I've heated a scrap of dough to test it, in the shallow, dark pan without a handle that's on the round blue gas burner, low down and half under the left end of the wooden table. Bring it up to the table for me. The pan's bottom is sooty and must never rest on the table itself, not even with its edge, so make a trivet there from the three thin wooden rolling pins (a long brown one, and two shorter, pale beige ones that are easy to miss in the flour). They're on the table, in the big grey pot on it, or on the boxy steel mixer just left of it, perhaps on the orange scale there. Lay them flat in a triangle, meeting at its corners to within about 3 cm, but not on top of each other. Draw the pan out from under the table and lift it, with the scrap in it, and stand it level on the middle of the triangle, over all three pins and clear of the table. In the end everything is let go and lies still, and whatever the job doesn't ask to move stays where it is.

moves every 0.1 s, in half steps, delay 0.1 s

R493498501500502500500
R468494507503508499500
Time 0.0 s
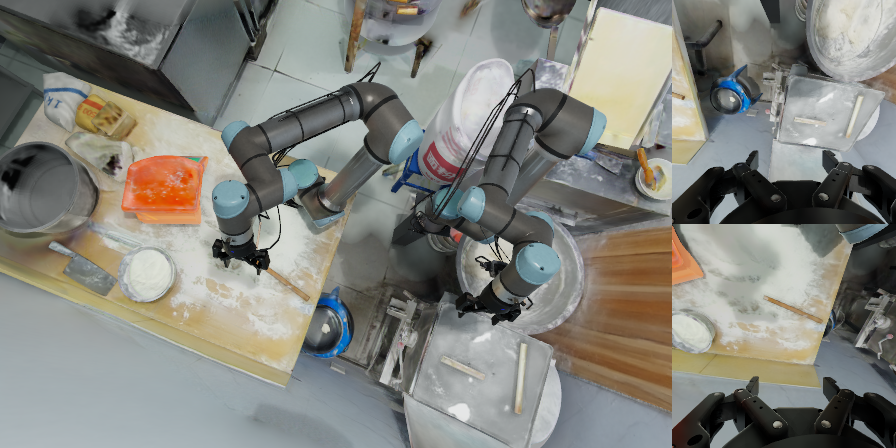C580 R436742260487588454597502477088 L598743224491588453598499478087

R431486516504520497500
R383478531507532494500
R334470552509546491500
R290462579512560488500
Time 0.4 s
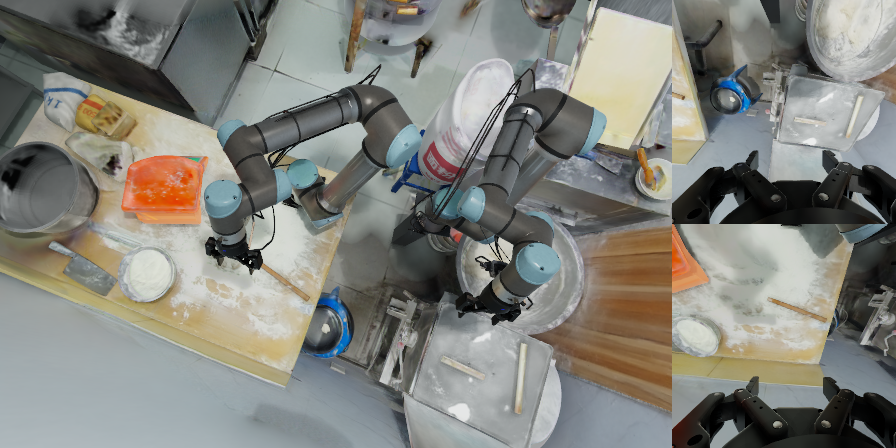C580 R429740261485589456595501470088 L598743224491588453598499478087

R249458613513572486500
R298466599510558489500
R277466633510566487500
R259468676512574484500
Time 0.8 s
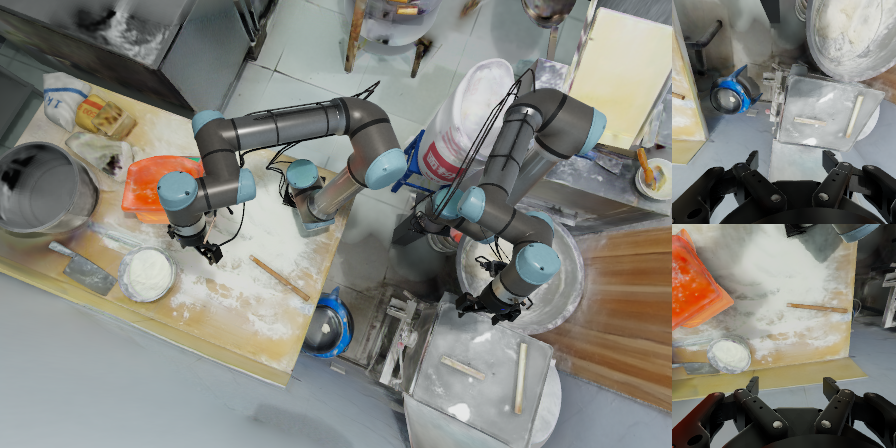C580 R403736271479591465585499447088 L598743224491588453598499478087

R307474650510560487500
R285476701510572483500
R344482656508554488500
R323484715508566484500
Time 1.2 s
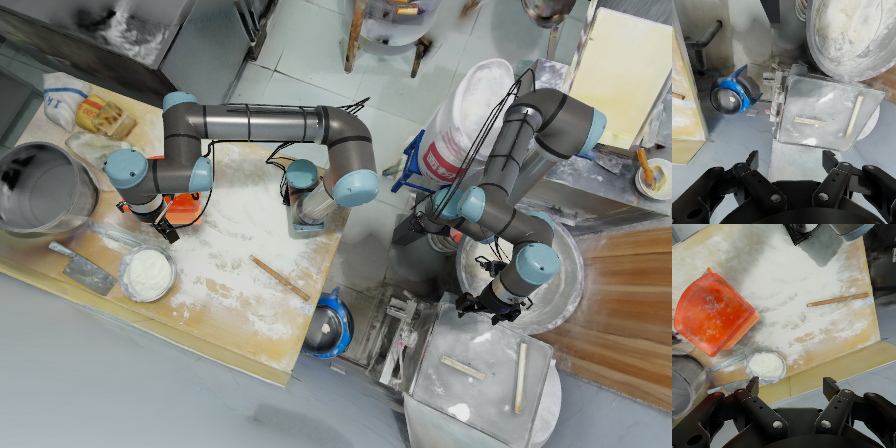C580 R377733290477594475567497426088 L598743224491588453598499478087

R369488668506550487500
R348490736508566484500
R388494688506550487500
R375496759506566483500
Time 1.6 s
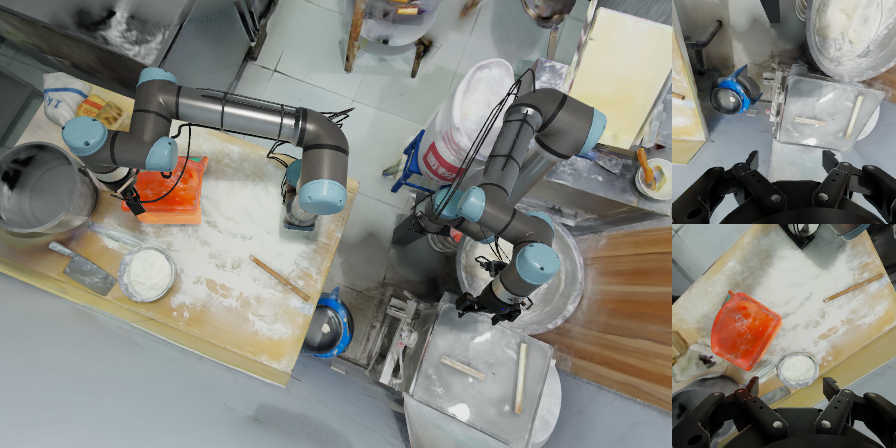C580 R359731313477596484547496412088 L598743224491588453598499478087

R409498705503550488500
R404502777505566485500
R432502718503550488500
R439508788503564484500
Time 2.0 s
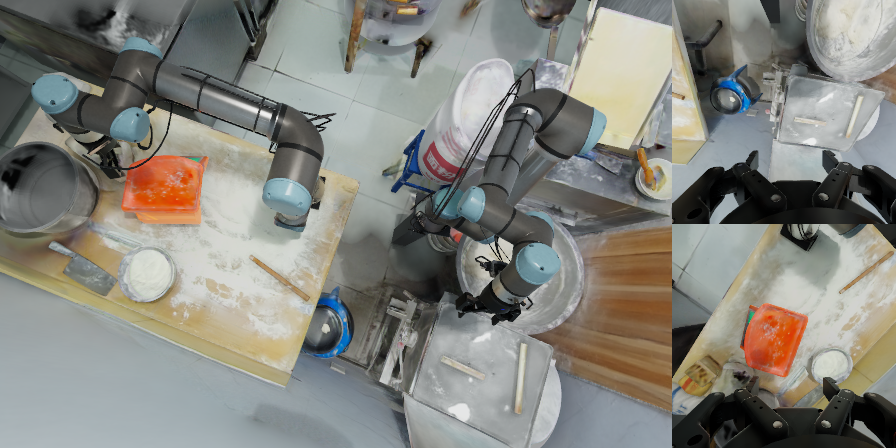C580 R346731341480598491524496403088 L598743224491588453598499478087

R460506724502548487500
R472514788501562483500
R485512723502548487500
R504518781501558485500
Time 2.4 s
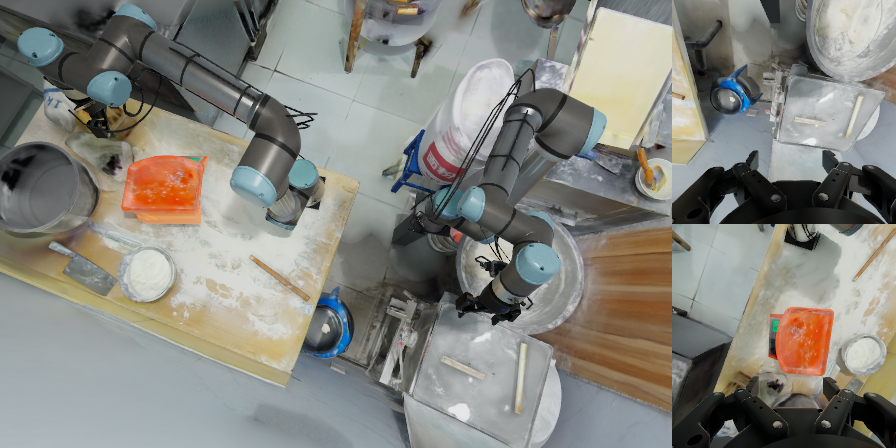C580 R340731371484599496501496400088 L598743224491588453598499478087

R509514715502544487500
R531520765501554485500
R528518702499542488500
R551524741500550487500
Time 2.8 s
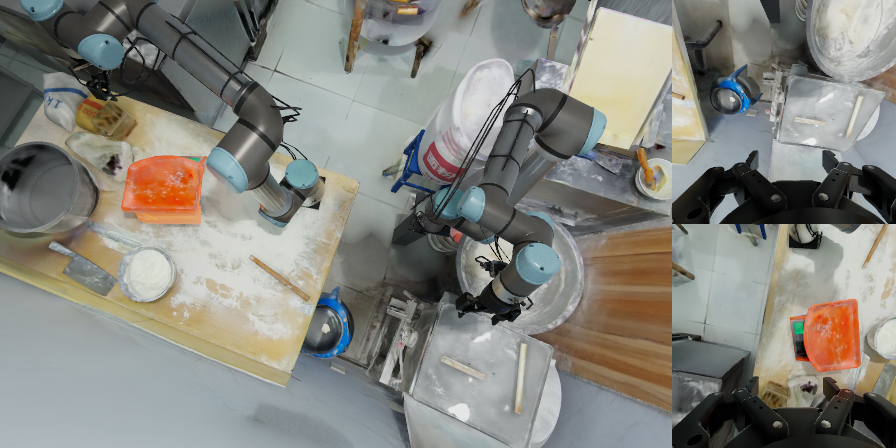C580 R340733400489599499479497402088 L598743224491588453598499478087

R574528763498554486500
R565524713499544488500
R580526718497546488500
R586526700499542488500
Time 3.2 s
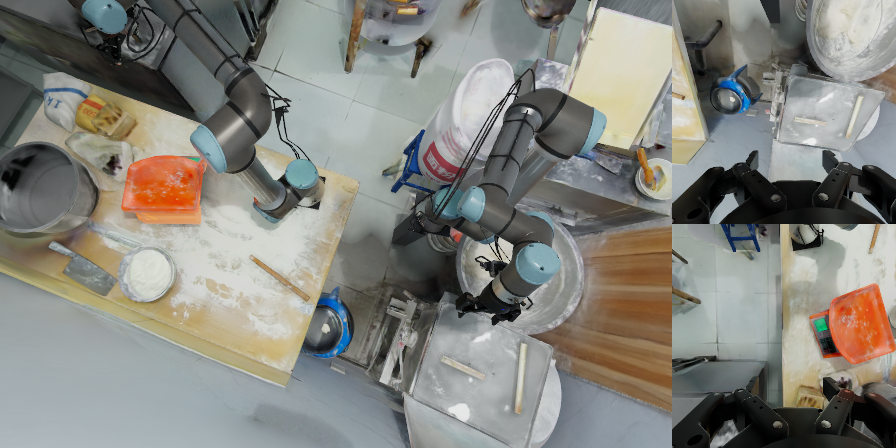C580 R347736429495600501460498408088 L598743224491588453598499478087

R585526680498538490500
R573522645497530492500
R551516597498522495500
R532510557499512497500
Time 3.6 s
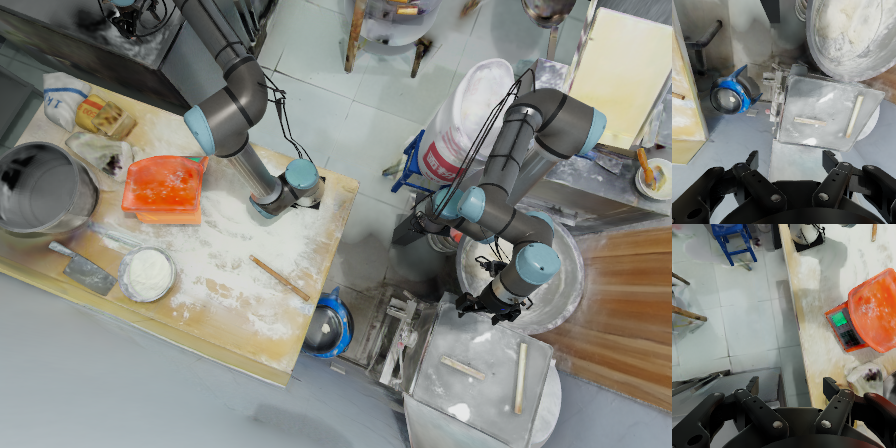C580 R356739450499600500446500416088 L598743224491588453598499478087

R517506530499508497500
R508502515
R505502509
R502500505
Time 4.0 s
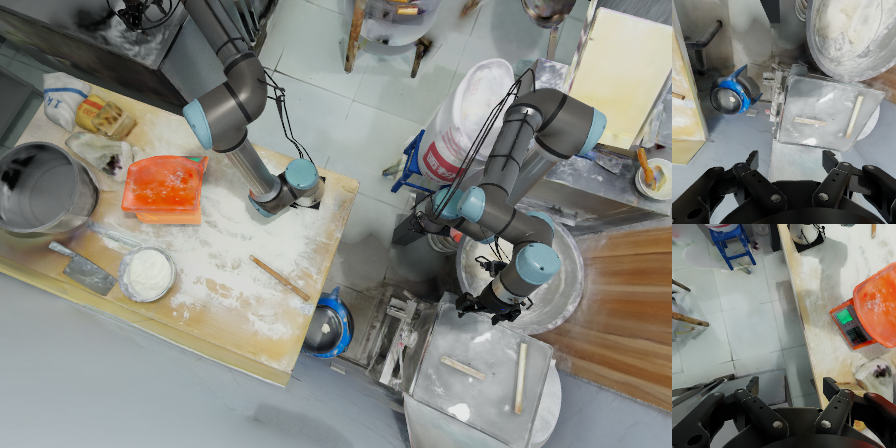C580 R359740455500600500443500418088 L598743224491588453598499478087

hold
hold
hold
hold
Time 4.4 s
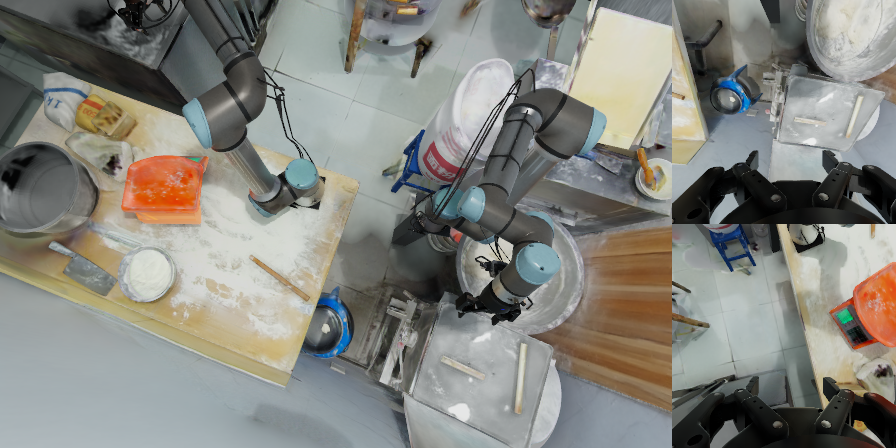C580 R359740456500600500442500419088 L598743224491588453598499478087

hold
L499504493502496501500
L498514477505488503500
L495532451512474508500
L493554417519456511500
L495582385525440516500
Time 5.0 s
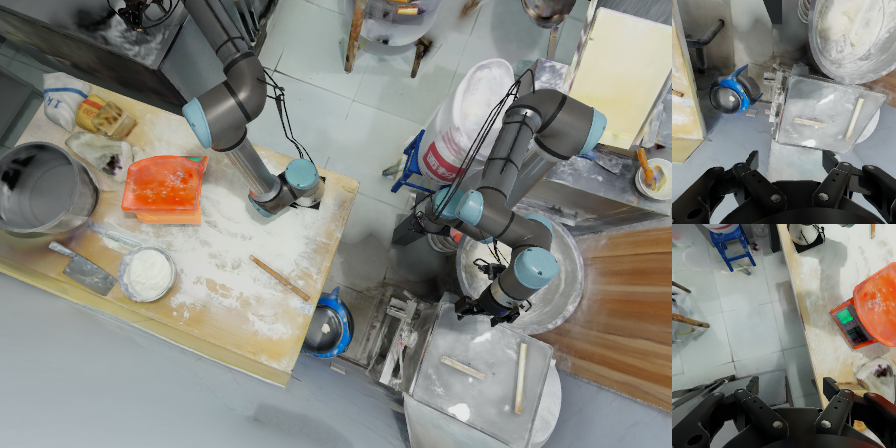C580 R359740456500600500442500419088 L598745221492589455598500483087

L502614355533422520500
L515648332536408522500
L532684320540398523500
L531652360532418517500
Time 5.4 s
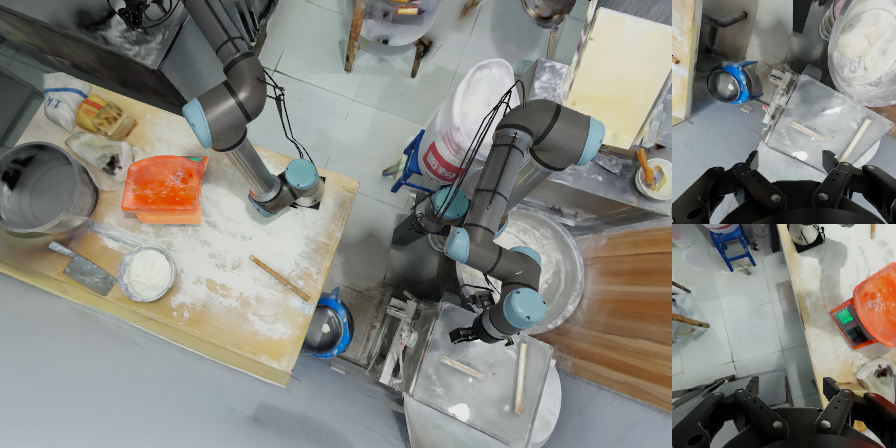C580 R359740456501600500442500418088 L598757206497594465599508513087

L546676360532414517500
L562698365533408515500
L554662395525428512500
L567688397528420511500
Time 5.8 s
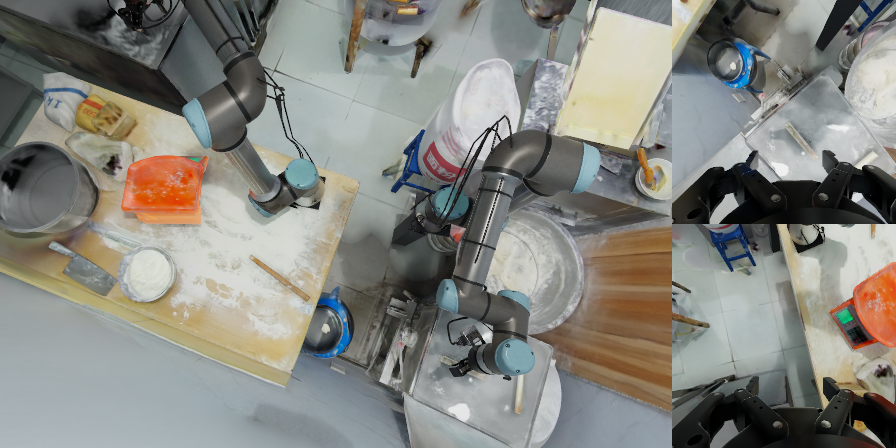C580 R359740456500600500442500418088 L603778188501598478587511549087

L578704406528418511500
L588720413531414510500
L570676436523432508500
L571668449521438508500
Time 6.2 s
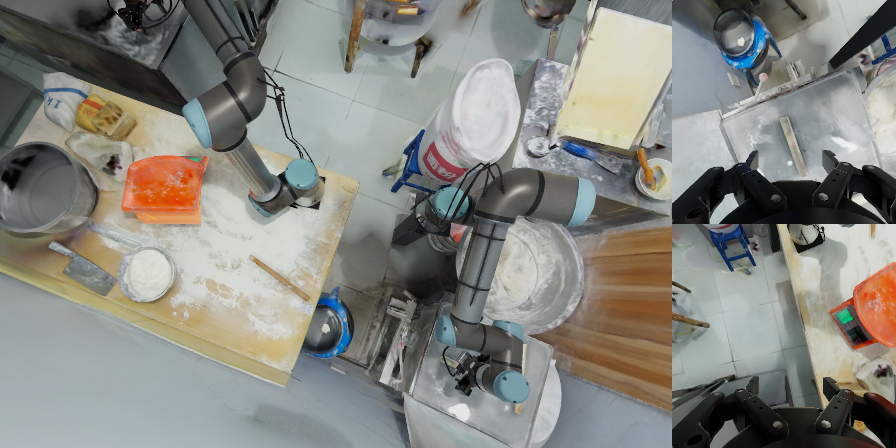C580 R359740456500600500442500418088 L611801176501599490565507576087

L562646463517446506500
L550618473514458504500
L535582481510470502500
L523550489506482501500
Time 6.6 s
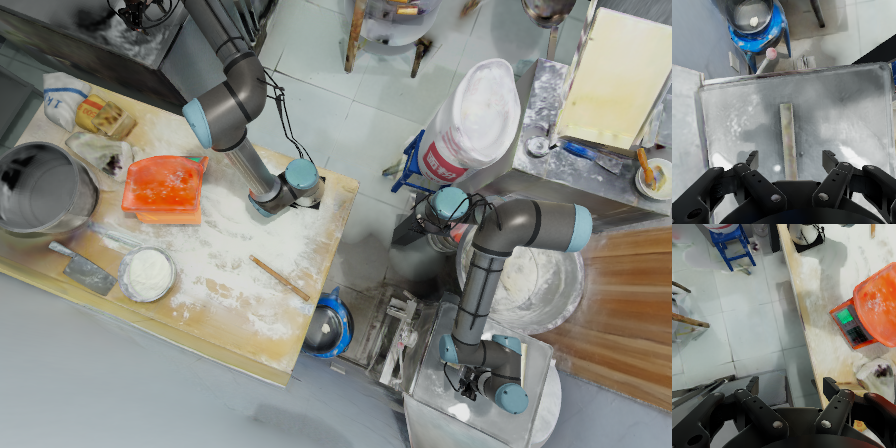C580 R359740456500600500442500418088 L619819171500600498546502589087

L512526493504490500500
L506514496
L504506497
L503504499
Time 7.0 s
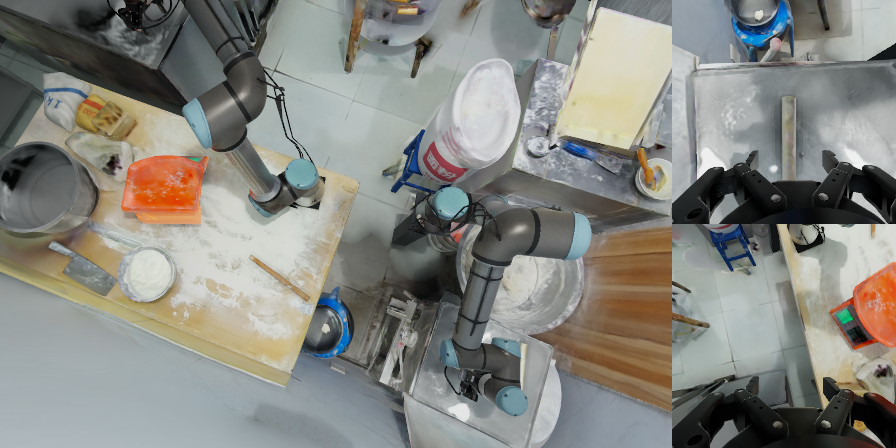C580 R359740456500600500442500418088 L620824170500600500541500591087

hold
hold
hold
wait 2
L497510501499500502460
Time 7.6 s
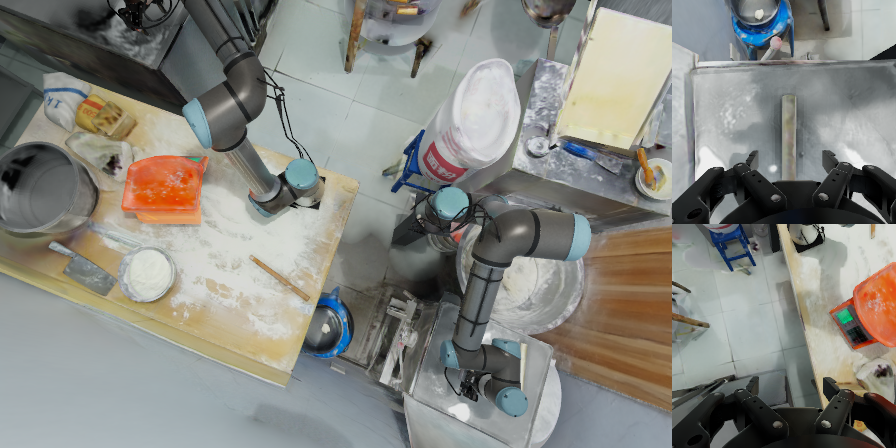C580 R359740456500600500442500418088 L621824170500600501540499592087

L496522503499500502460
L496534503501500503460
L496542505
L496536505501502503470
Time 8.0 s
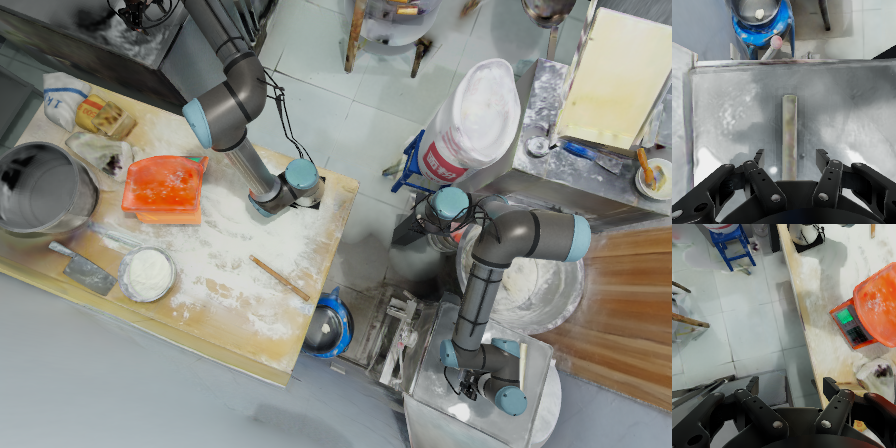C580 R359740456500600500442500418088 L621826170500600500540500592066

L496534503501502503484
L496534503499502502495
L498532504500500500495
L498530504
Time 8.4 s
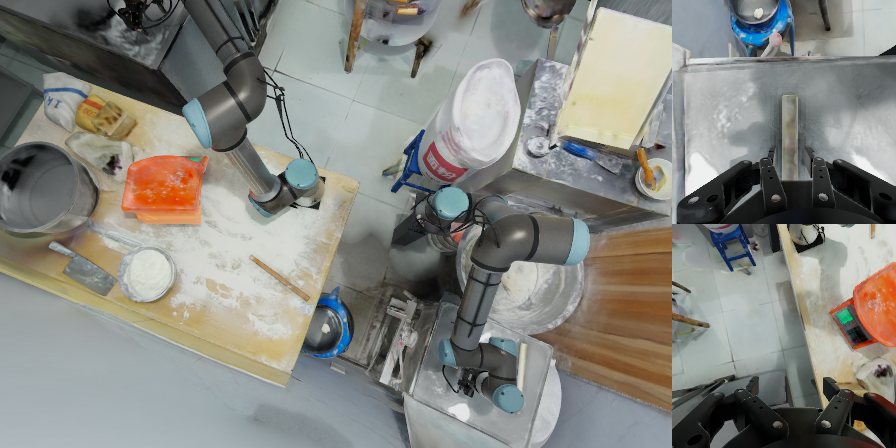C580 R359740456500600500442500418088 L620830170499600501540500591043

L499526502
L499520502
L497514501
L497508501
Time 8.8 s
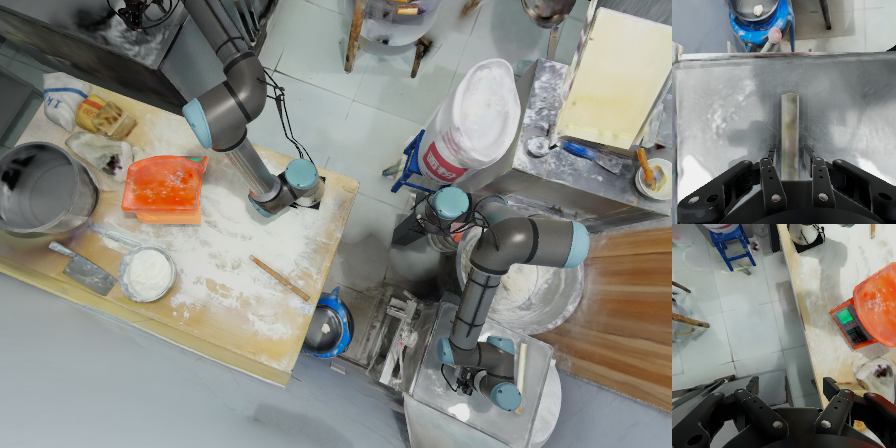C580 R359740456500600500442500418088 L620833171499600501540500592043

L497504501
L497502501500500500460
L497502501500500500460
L497502501500500500460
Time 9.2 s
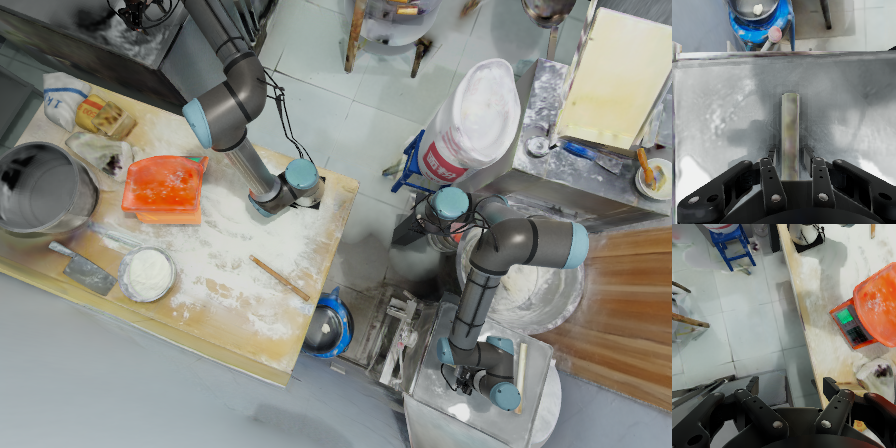C580 R359740456500600500442500418088 L620834171499600501540500592043

hold
L500500500500500500472
L500500500500500500476
L500500500500500500476
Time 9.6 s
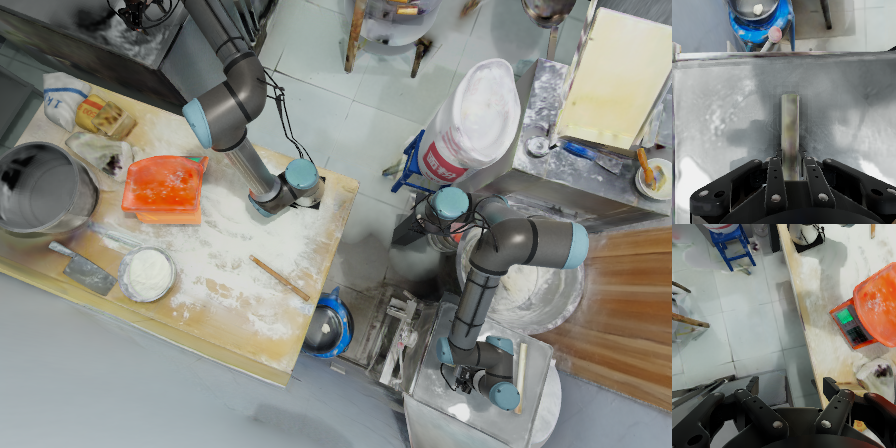C580 R359740456500600500442500418088 L620834171499600501540500592024

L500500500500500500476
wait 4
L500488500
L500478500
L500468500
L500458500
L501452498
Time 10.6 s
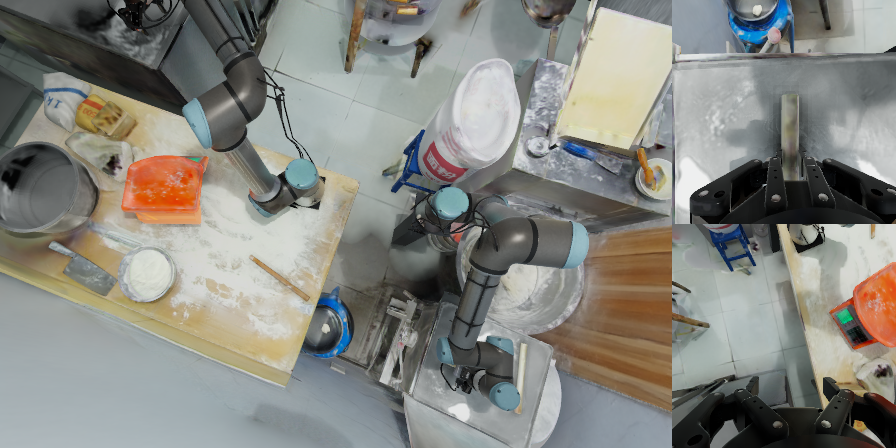C580 R359740456500600500442500418088 L620833171499600501540499592024

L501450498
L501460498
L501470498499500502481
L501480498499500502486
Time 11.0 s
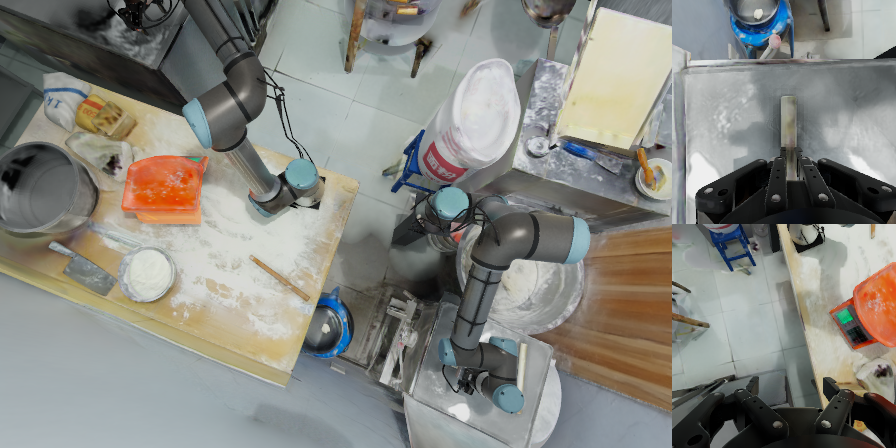C580 R359740456500600500442500418088 L620828171499600501540499592011

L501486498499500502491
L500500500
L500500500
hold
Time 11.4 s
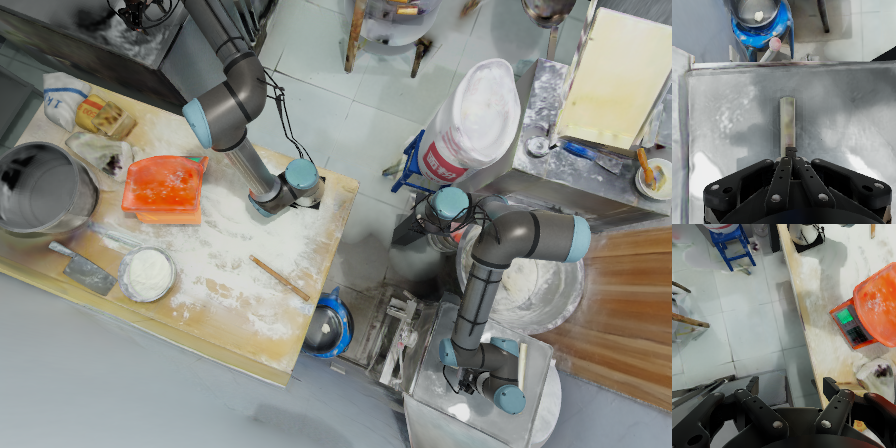C580 R359740456500600500442500418088 L620827171499600501540500592000

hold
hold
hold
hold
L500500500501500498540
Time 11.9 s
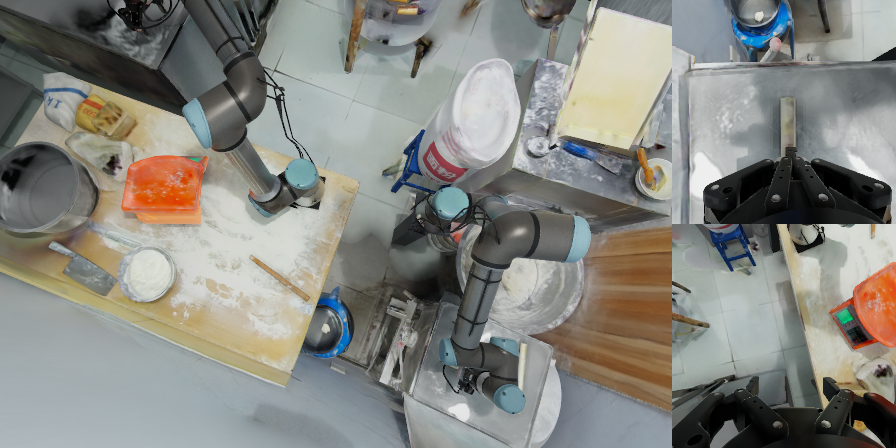C580 R359740456500600500442500418088 L620827171498600501540500592000

L500498500501500498540
L500498500501500498540
L500498500500500500540
L499498497500500500540
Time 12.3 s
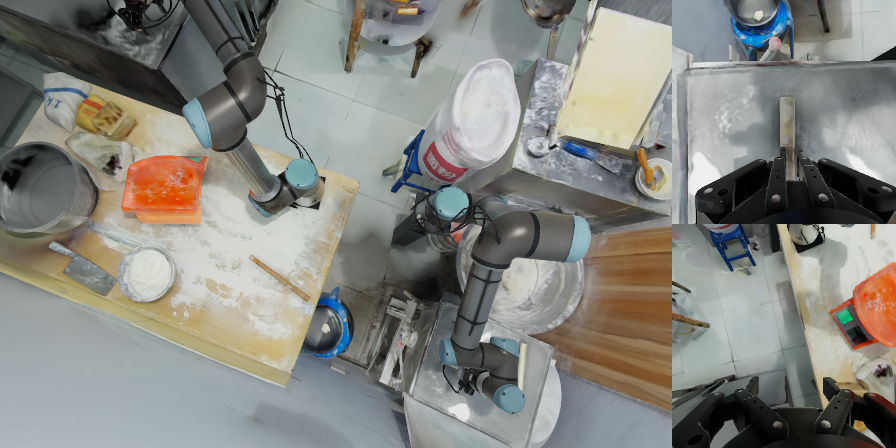C580 R359740456500600500442500418088 L620827171499600501540499592022

L499498497500500500528
L499500497500500500517
L500500500500500500516
hold
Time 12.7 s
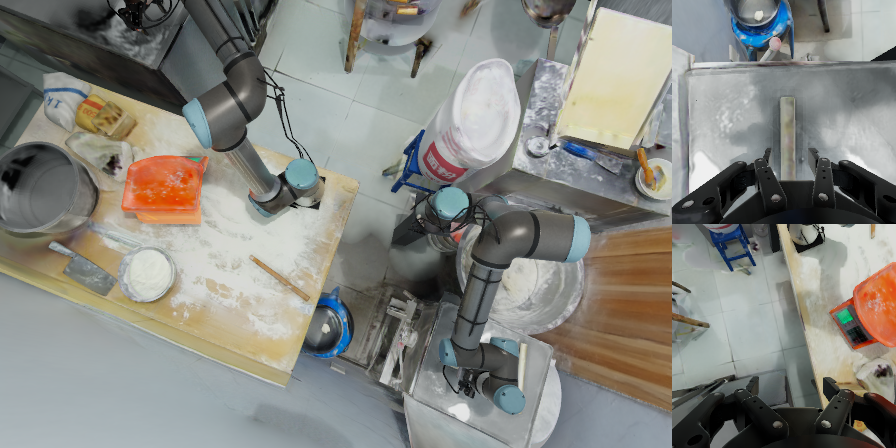C580 R359740456500600500442500418088 L620827171499600501540499592055

hold
hold
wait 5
L500508500500498500486
L501516498500498500486
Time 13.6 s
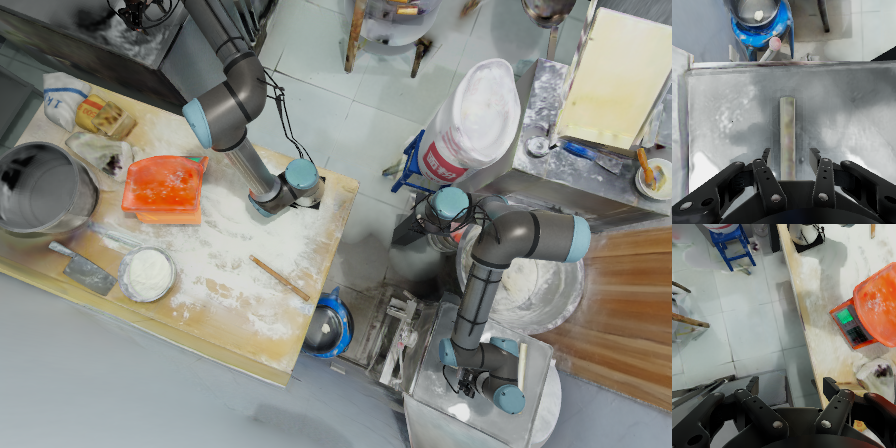C580 R359740456500600500442500418088 L620827171499600501540499592057

L499524497500496500486
L501532498
L501534498
L501536498
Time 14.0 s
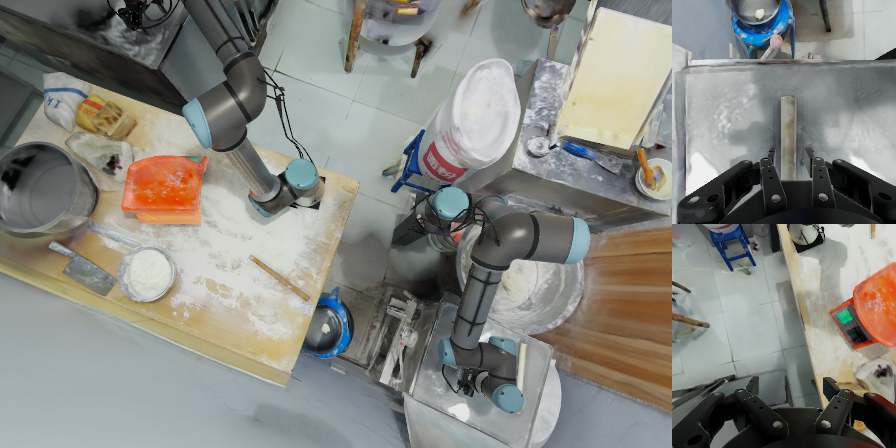C580 R359740456500600500442500418088 L620829171499600501539500592043

L500528500
L500524500
L500522500
L500516500
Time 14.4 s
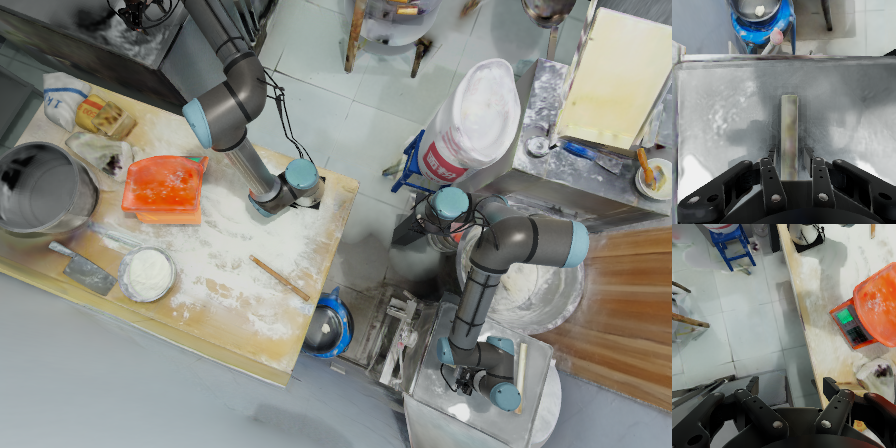C580 R359740456500600500442500418088 L620833171499600501539500592043

L500512500
L500508500
L500504500
L500502500500500500460
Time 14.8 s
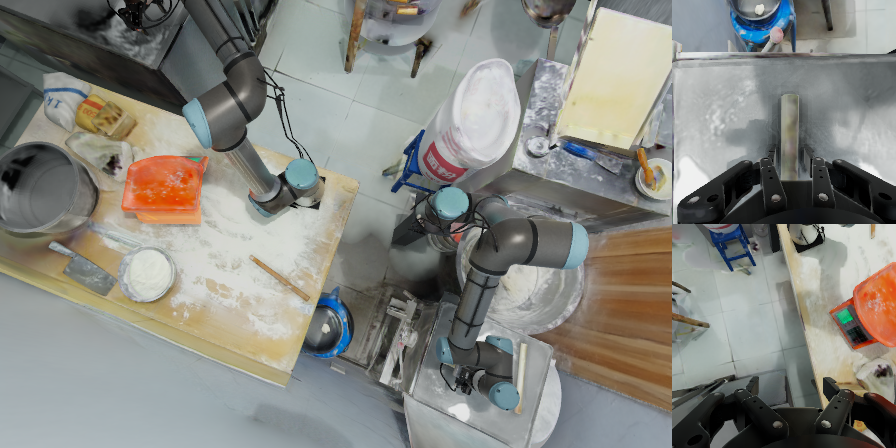C580 R359740456500600500442500418088 L620834171499600501539500592043

L500500500500500500460
L500500500500500500460
hold
L500500500500500500472
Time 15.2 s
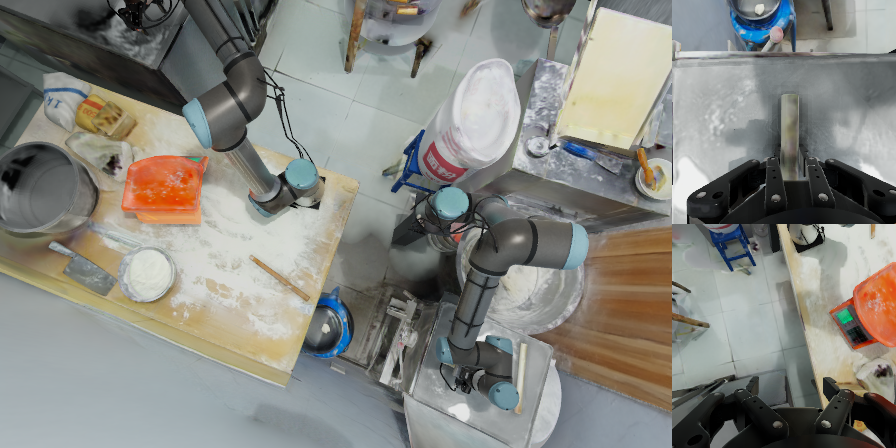C580 R359740456500600500442500418088 L620834171499600501539500592026

L501494503500500500476
L501494503500500500476
L501494503500500500476
L501494503
L502494501
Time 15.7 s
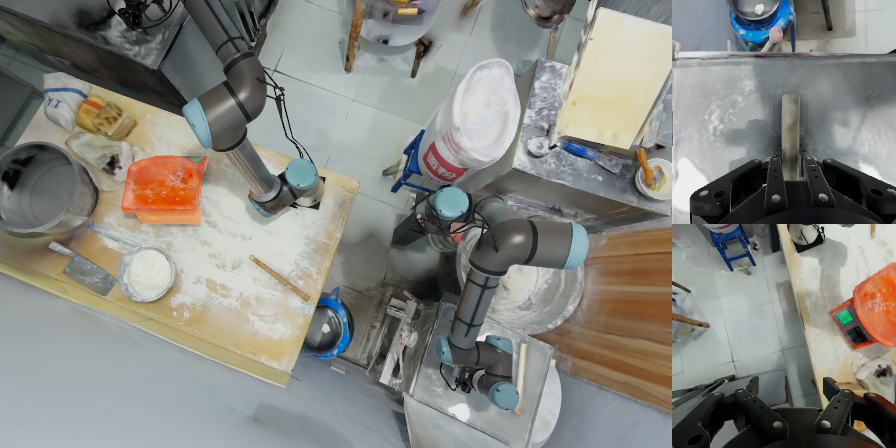C580 R359740456500600500442500418088 L620834171499600501539499592024

L500494500
hold
L500488500
L500478500
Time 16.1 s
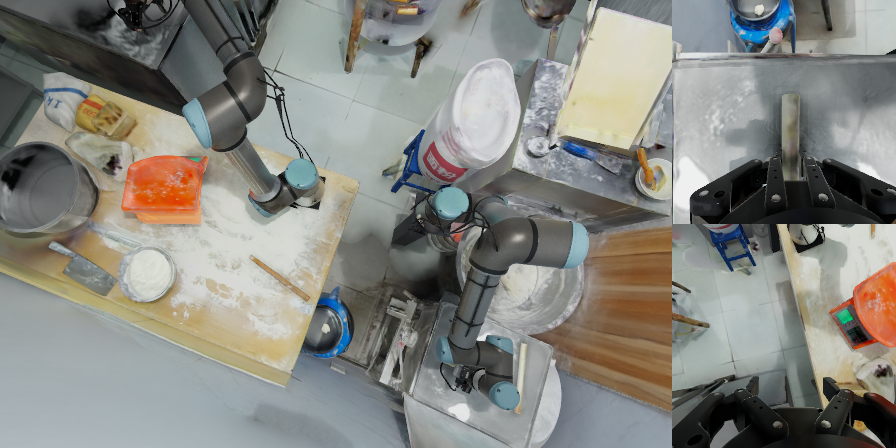C580 R359740456500600500442500418088 L620834171499600501539499592024

L500470500
L501462498
L499458497
L499456497
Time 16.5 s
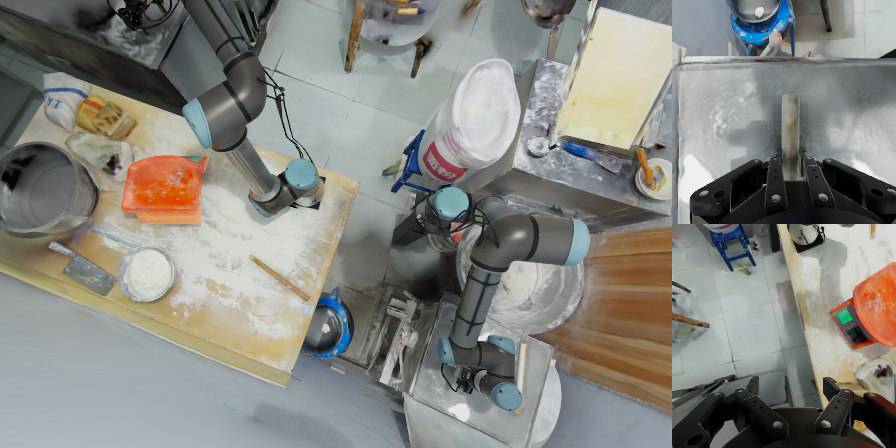C580 R359740456500600500442500418088 L620830172499600501538499592024

L499466497
L499476497
L499486497
L499494497
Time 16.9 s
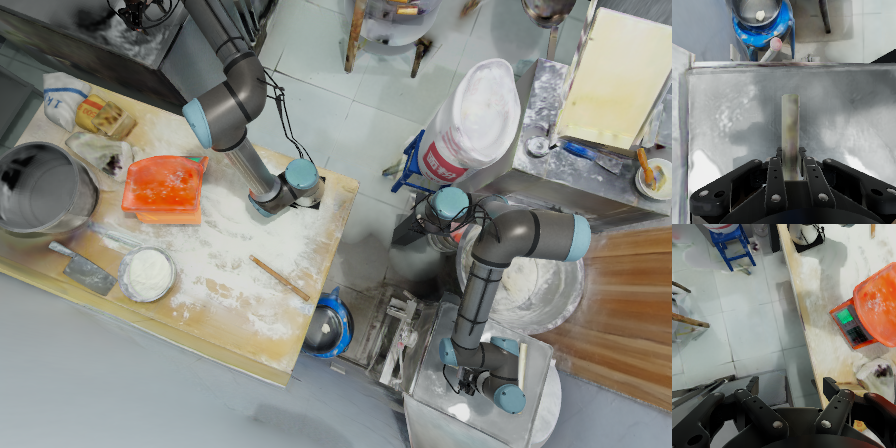C580 R359740456500600500442500418088 L620826172499600501538499592024

hold
hold
hold
hold
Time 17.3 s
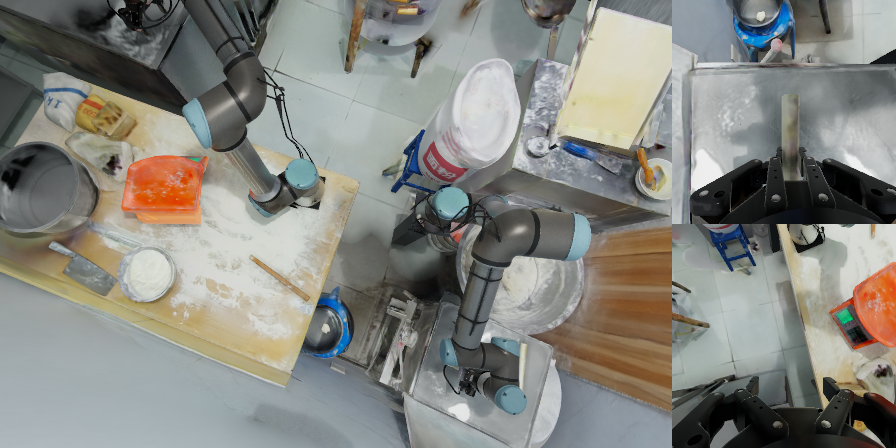C580 R359740456500600500442500418088 L620825171499600501538500592024

hold
L457504511500506500490
L367510543500522500490
L284514581500534500490
L302510576500532500490
L315510582500530500490
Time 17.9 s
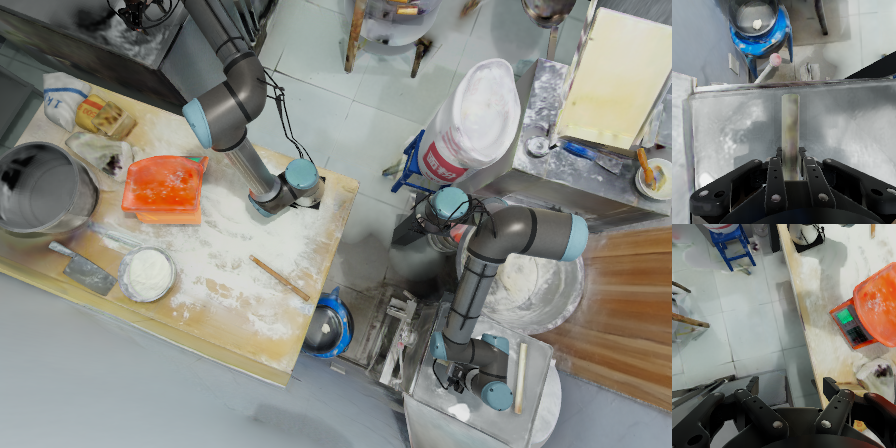C580 R359740456500600500442500418088 L607826175499600501545500589024

L376506561500522500490
L423504541500514500490
L458502524500508500490
L481502513
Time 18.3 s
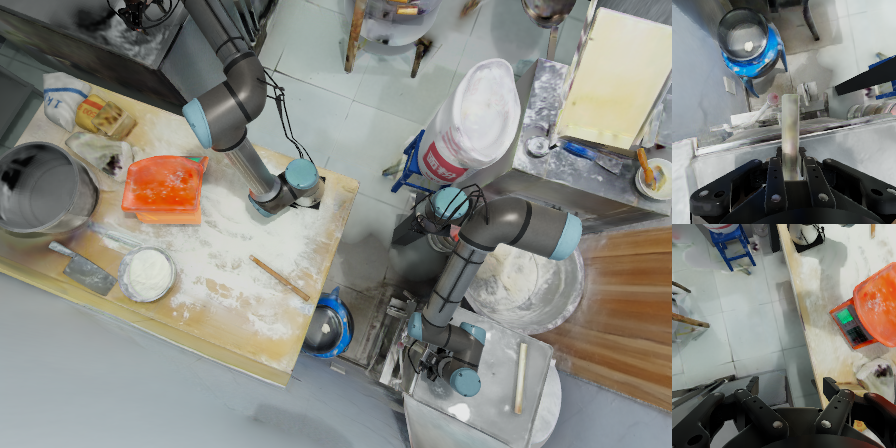C580 R359740456500600500442500418088 L590827182499600501554500584024

L490500506
L496500505
hold
hold
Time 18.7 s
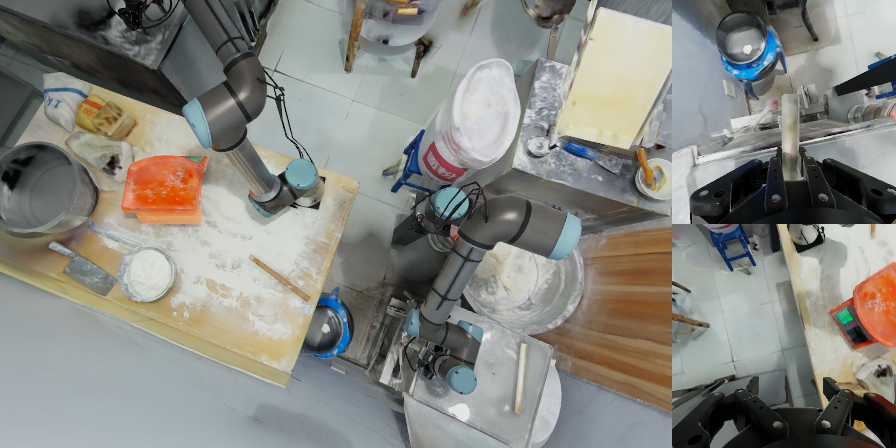C580 R359740456500600500442500418088 L588827183499600501555500584024

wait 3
L486500493500502500490
L441498479500510500490
L369496458500522500490
L280498442500536500490
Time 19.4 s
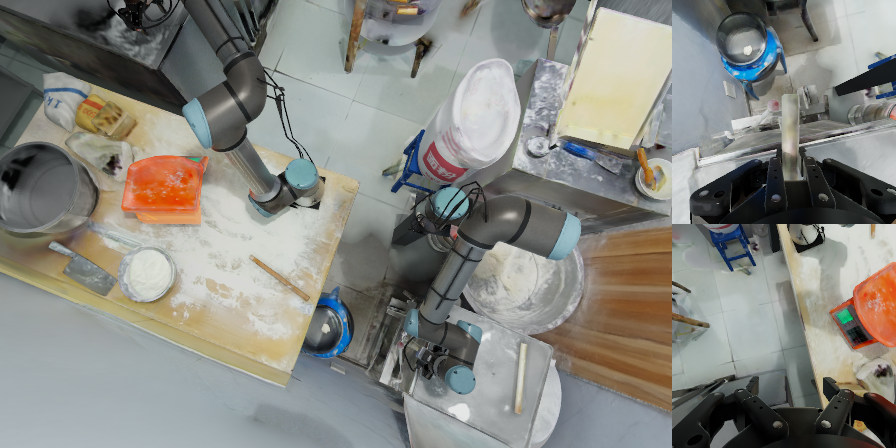C580 R359740456500600500442500418088 L586827183499600501556500583024

L302498450500532500490
L229500455500542500490
L289502473500532500490
L207506487501544498490
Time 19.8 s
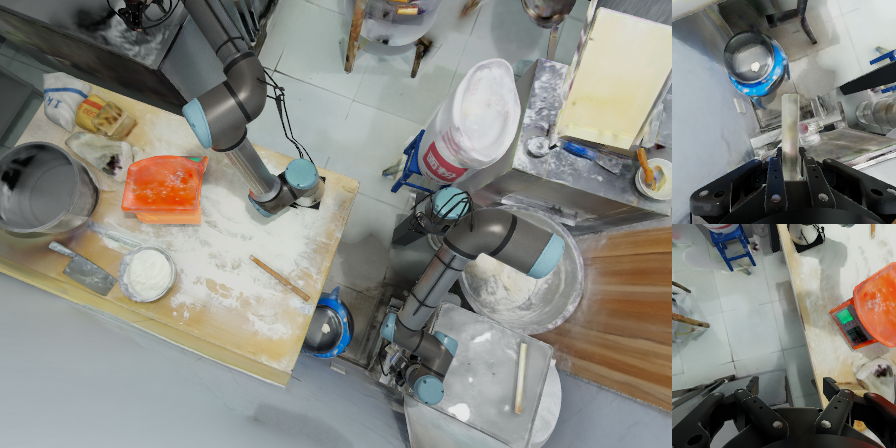C580 R359740456500600500442500418088 L561826177499600501567500574024

L267506496501536498490
L177510523501548498490
L246510526500538500490
L158516568500550500490
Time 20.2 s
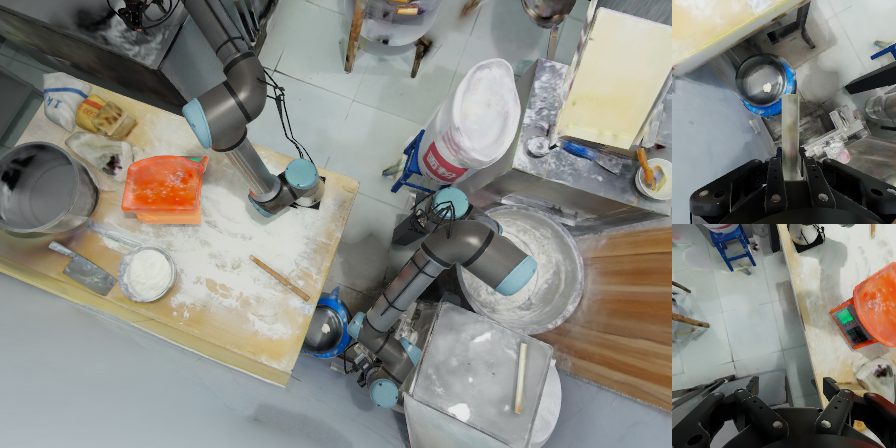C580 R359740456500600500442500418088 L529827176500600501578500562024

L234516562500540500490
L301512551500530500490
L234520599500540500490
L292516583500532500490
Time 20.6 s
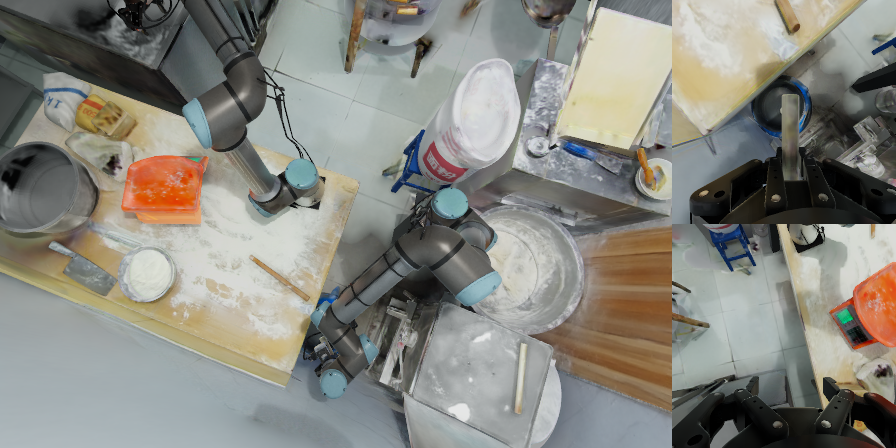C580 R359740456500600500442500418088 L496828182500600501588500548024

L199526649498548499490
L260522627498538499490
L320518600498528499490
L273526656500538500490
